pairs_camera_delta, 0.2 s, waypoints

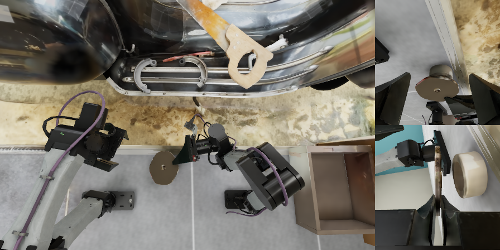R -44 137 734, -97 19 12, 16 20 97, 7. L -239 90 678, -6 19 98, 34 -92 20, 87. Camera 824, 4 -19 -98

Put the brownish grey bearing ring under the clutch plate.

R: position x=-7 y=-7 z=+9 rotation rx=+1.9 ry=-0.4 rz=+1.7 grip=-7 | L: position x=+2 y=+0 z=-3 rotation rx=+0.2 ry=+0.9 rz=+0.1 grip=+1
